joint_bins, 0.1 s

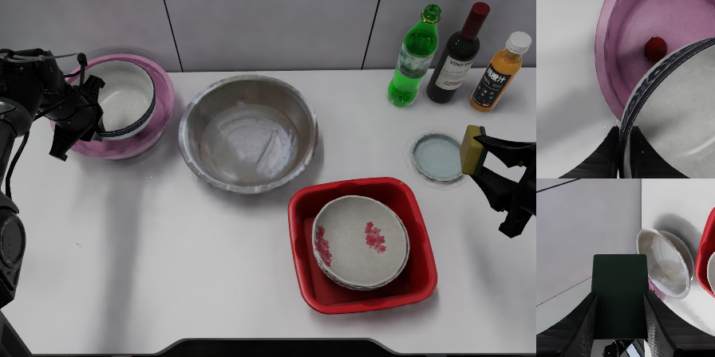R joints -20 61 -47 66 54 26, 307 -256 310, 76 50 -42, -52 8 -85, 34. L joints 3 112 -95 -4 65 -63, 442 324 149, 20 -4 -98, 91 -35 20, 8. Camera 2 1 846, 45 3 -89, 2 -100 -2

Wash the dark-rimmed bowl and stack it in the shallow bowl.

128 128 128 128 128 128 0 131 131 129 129 114 134 0
